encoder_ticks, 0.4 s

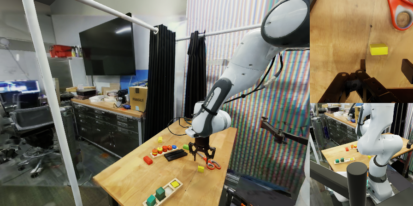R joints -16 7 -5 -151 -2 157 -126, 389 -151 76, -3 -1 -100, -96 -28 3, 58. Camera 134 461 563, 69 -68 -23, -70 -71 -1
1870,2133,1990,325,2029,3831,612,58

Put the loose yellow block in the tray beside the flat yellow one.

1850,2140,1996,323,2053,3851,543,58
